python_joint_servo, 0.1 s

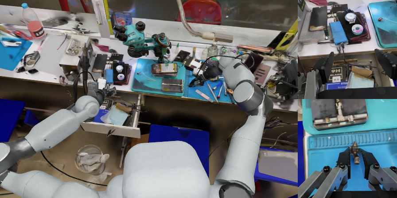R joints -148 -63 60 36 85 6 -62, 669 -257 14, 15 45 -88, 96 -28 1, 18. L joints -14 -27 60 -110 -103 23 -37, 609 216 126, 72 -15 -67, -21 -98 0, 69. Camera -38 30 1127, 49 -2 -87, -5 -100 0
right.servo_j([-2.580, -1.096, 1.043, 0.629, 1.479, 0.098, -1.075])
right.gripper.move(0.018)
left.servo_j([-0.249, -0.467, 1.044, -1.917, -1.800, 0.403, -0.654])
left.gripper.move(0.069)

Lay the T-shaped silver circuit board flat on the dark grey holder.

right.servo_j([-2.581, -1.092, 1.042, 0.632, 1.479, 0.101, -1.074])
right.gripper.move(0.000)
left.gripper.move(0.070)
